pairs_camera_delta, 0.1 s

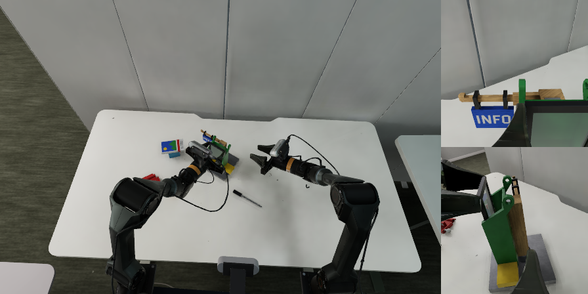R 144 20 1022, -81 -31 50, 58 -58 58, 50. L -21 9 1003, 52 -56 64, 84 48 -26, 69. Camera 1042, 3 -53 -85

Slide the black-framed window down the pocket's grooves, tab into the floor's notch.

R: position x=+0 y=+0 z=+0 grip=-1 | L: position x=-1 y=+4 z=+6 rotation rx=-0.2 ry=-0.3 rz=-0.2 grip=-40
